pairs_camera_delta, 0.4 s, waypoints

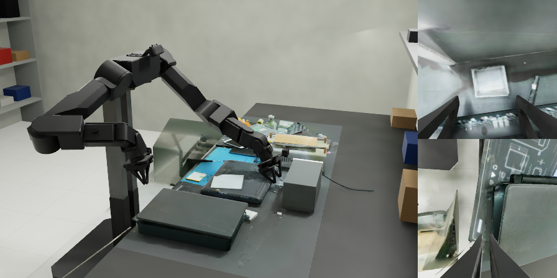R -241 160 1629, 27 93 26, 92 -18 -35, 8. L 291 167 1856, 44 89 5, -46 28 -85, 71. Camera 826, 0 -94 -34

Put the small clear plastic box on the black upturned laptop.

R: position x=+0 y=+0 z=+0 grip=+1 | L: position x=+11 y=-2 z=-10 rotation rx=-1.4 ry=+0.3 rz=-1.8 grip=+1
